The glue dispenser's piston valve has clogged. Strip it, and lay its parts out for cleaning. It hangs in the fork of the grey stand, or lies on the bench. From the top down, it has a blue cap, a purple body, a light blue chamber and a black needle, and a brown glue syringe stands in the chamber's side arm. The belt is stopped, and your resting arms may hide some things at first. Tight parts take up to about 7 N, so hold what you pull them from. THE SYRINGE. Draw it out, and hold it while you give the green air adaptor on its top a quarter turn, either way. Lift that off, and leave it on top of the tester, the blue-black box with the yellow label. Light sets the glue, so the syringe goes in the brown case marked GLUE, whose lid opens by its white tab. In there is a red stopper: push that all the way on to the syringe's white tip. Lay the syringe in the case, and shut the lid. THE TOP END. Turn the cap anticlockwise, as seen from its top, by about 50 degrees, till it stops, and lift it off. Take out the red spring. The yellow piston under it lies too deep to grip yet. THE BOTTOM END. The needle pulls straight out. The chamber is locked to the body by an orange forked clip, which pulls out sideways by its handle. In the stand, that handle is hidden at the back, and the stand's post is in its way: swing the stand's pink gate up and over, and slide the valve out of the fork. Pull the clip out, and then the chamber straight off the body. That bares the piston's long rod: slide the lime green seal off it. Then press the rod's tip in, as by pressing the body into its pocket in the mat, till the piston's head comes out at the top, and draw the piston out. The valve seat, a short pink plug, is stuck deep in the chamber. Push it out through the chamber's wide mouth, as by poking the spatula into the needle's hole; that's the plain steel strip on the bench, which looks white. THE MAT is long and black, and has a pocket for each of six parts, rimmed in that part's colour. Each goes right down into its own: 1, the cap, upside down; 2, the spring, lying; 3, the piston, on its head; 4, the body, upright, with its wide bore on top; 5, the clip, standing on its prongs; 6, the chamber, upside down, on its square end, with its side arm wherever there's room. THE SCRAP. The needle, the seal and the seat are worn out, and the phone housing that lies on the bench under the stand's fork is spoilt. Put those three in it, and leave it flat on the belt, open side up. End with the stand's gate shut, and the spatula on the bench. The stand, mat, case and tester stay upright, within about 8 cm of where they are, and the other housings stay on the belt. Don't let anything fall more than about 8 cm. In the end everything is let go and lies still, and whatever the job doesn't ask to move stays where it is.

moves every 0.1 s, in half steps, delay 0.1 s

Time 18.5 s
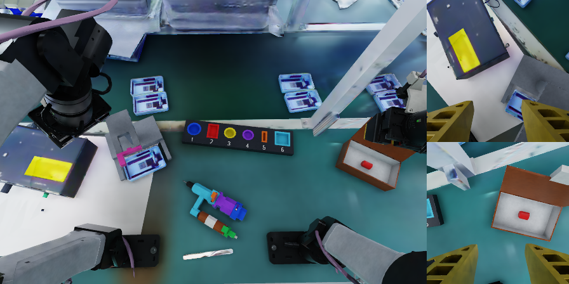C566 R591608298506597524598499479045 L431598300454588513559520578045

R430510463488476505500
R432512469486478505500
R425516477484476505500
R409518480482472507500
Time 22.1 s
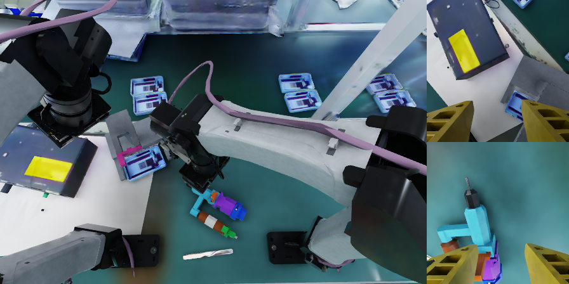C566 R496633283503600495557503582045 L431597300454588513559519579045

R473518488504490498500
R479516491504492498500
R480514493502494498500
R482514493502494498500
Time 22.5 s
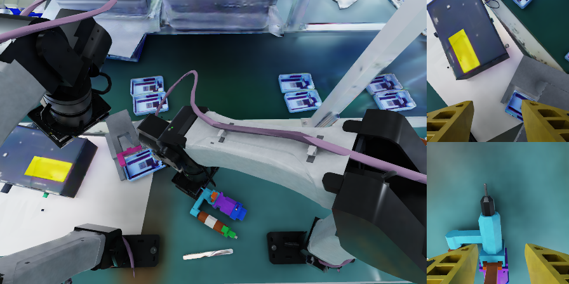C566 R493635281504600496553501584045 L431597300454588513559519579045

R482514493502494498500
R485514491502494498500
R488512495
R492510497
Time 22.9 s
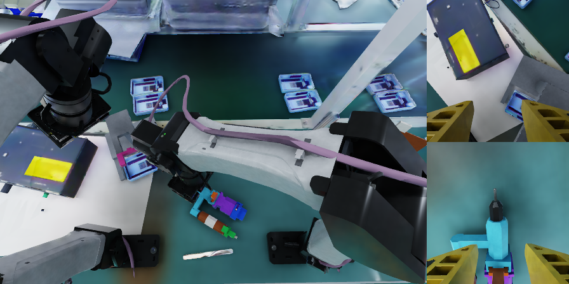C566 R491636280505600496551501586045 L431597300454588513559519579045

R494508502
R496506502
R496506500
R496506500
R496506500
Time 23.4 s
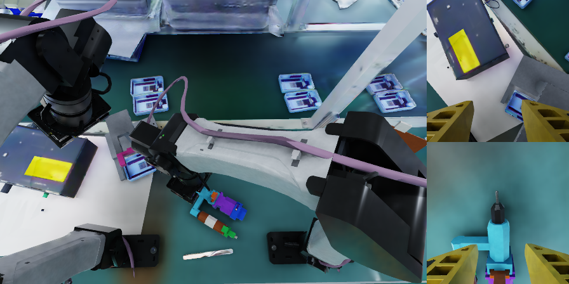C566 R490637280505600497551500586045 L431597300454588513559519579045

R498504500
hold
hold
hold
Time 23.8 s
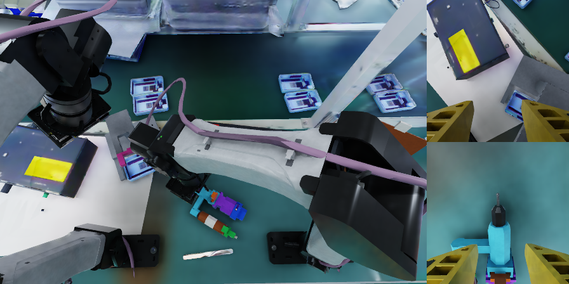C566 R490637280505600497550500586045 L431597300454588513559519579045

R500512498
R500524496502498498500
R502530494
R509534493
R512534495
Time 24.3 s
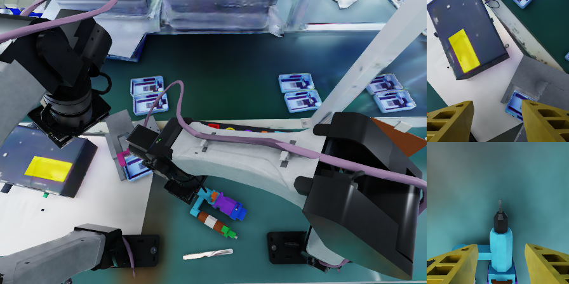C566 R489639280504600499550499587045 L431597300454588513559520579045

R512530497
R512530497
R512530497
R512528497
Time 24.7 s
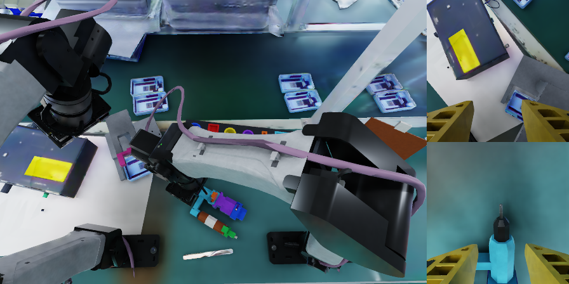C566 R489642280504600499549499587045 L431597300454588513559520579045

R512522497
R512516497
R514512497
R514512495
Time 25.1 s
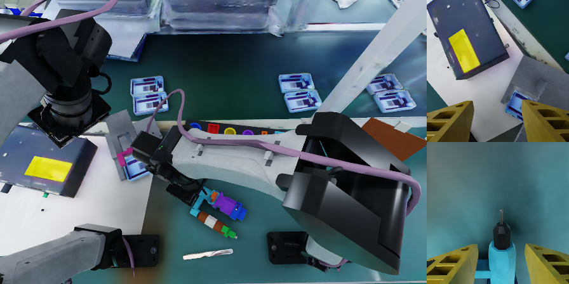C566 R489644280504600499549499587045 L431597300454588513559520579045

R516512495
R516512495498500494500
R514510495
R508506499
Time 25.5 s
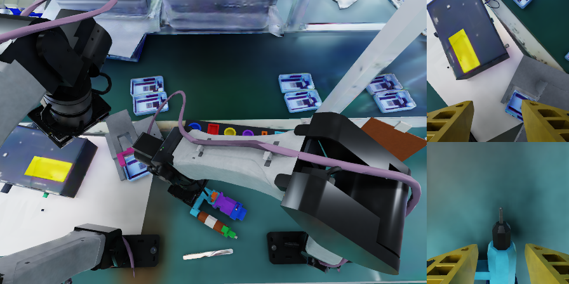C566 R490645279505600499549499587045 L431597300454588513559520579045

R506502498
hold
hold
R502500500498500500462
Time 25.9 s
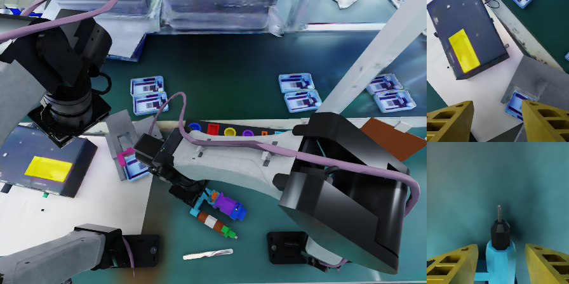C566 R490645279506600499549498587045 L431597300454588513559520579045

R500500500498500500462
R500500498498500500481
R500500498498500500483
R500500498498500500483
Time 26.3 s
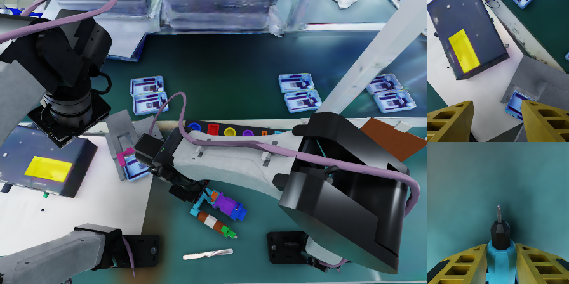C566 R490645279506600499549498587026 L431597300454588513559520579045

R500500498498500500483
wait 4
R502470500
R504440502500502500490
R502420504
R501424510500506506490
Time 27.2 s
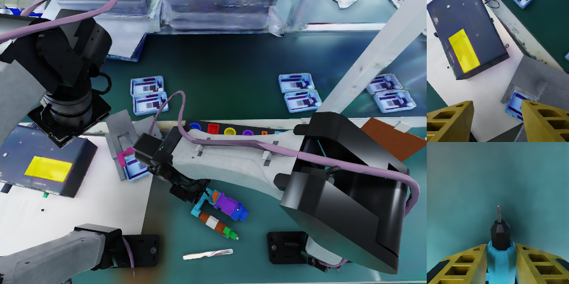C566 R491643279508600498549498587026 L431597300454588513559520579045

R505434514499508508490
R514446525495518512490 L522500501508514507500
R518452531493524514490 L544500501515526511500
R521450544489532519490 L560500502523536516500
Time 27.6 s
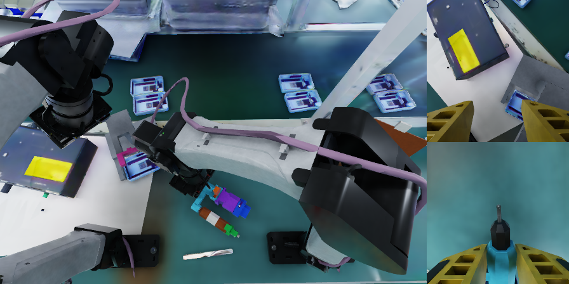C566 R493638282508600495554500584026 L433598300453587515562520576045

R521446552488536523490 L560494508529536516500
R522442556486540527490 L553492514531532518500
R518442555486540529490 L553492516531530520500
R518444553486540529490 L553492518533530520480
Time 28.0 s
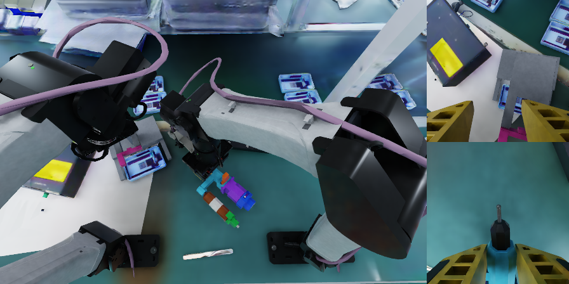C566 R499636291500599487570509571026 L444599298454582535577518561045

R517444551486540529490 L553492516535530518480
R517446551486540529490 L553488516535532516489
R515448551484542529490 L555486516537532517500
R515454551484542529490 L557484516537532517500
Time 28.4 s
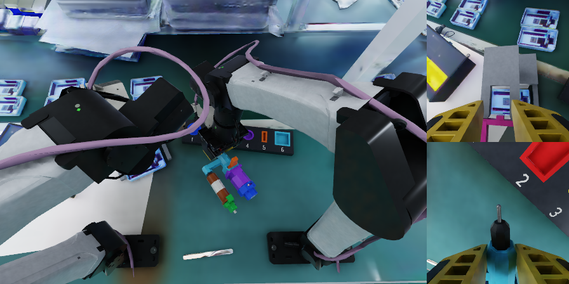C566 R506632302486597482584522550026 L456600299458571556588519543026

R515462549482542527490 L559486516535532516500
R515470549480542527490 L559486516535532516500
R515472549478542527490 L561484516535532516500
R514464553480542527490 L563482516535534516500
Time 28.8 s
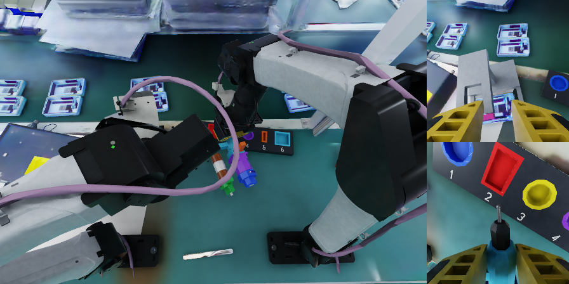C566 R511630310474594480590531531026 L464601299464561571593521529026

R514458553482544529490 L565482516535536516500
R514454553482544529490 L565482514535536516500
R515454551480544529490 L567480513537538515500
R512454553478544529490 L571476513537538515500
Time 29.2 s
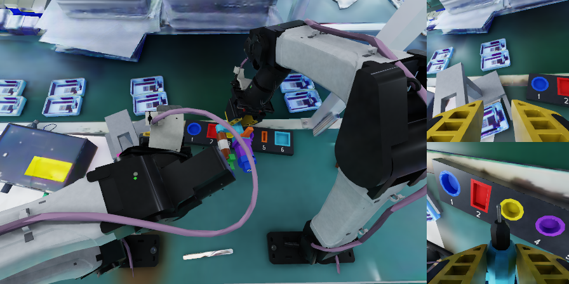C566 R516628320461590480591541508026 L474602299476548584596527512026

R512454553480544529490 L573474513535538514500
R512452553480546531490 L577472513535538512500
R512450553480546531490 L579472511535538512500
R502456534484534525490 L582470510535540510500
